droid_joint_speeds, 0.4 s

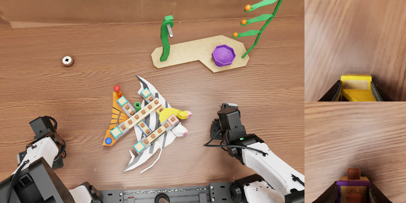R joints 15 71 19 -13 10 21, 247 -227 29, 50 -7 -86, -16 -99 -1, 31. L joints 30 86 30 -26 -29 -74, 147 431 22, -14 47 -87, 96 28 -1, 31. Camera 44 46 888, 34 -2 -94, -6 -100 0

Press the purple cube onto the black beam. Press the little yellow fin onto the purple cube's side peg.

[-0.13, -0.51, 0.24, -0.49, -0.21, -0.33, 1.00, 0.12, -0.52, 0.25, -0.48, 0.17, 0.35, 1.00]
